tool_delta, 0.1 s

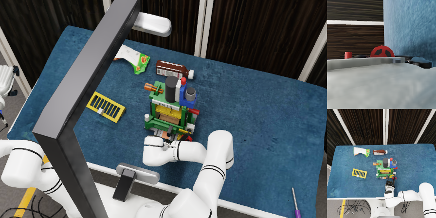R 81 1430 690, 75 10 65, -6 99 -9, 42, tips -14 71 141, -26 129 141, -27 81 80, -45 84 77, -63 89 72. L -507 1231 809, 22 89 41, 9 -44 90, 47, tips 12 71 142, 25 134 141, 30 85 81, 49 88 78, 67 93 74. Camera 1502, 0 87 50, 100 0 0

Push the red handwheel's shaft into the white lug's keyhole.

R500500500505501490478t500500500i500499500m500500500l500500500 L500500500500500500506t500500500r500500500
